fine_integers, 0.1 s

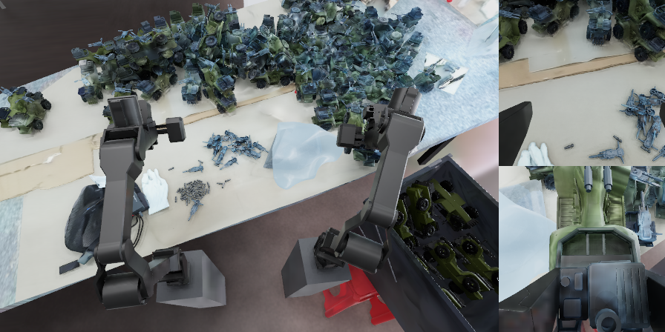R 268 -362 246, 50 -14 -85, -26 -97 1, 45. L 353 234 298, 78 1 -62, 1 -100 0, 86. Camera -137 2 882, 49 -3 -87, -10 -99 -2
26837,-36217,24609,29282,-3840,8176,4479,35342,23378,29763,-28273,-77,-13617,8600

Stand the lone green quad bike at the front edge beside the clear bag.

23437,-36383,23602,28876,-5233,7886,3867,35344,23367,29767,-28278,-75,-13622,8600
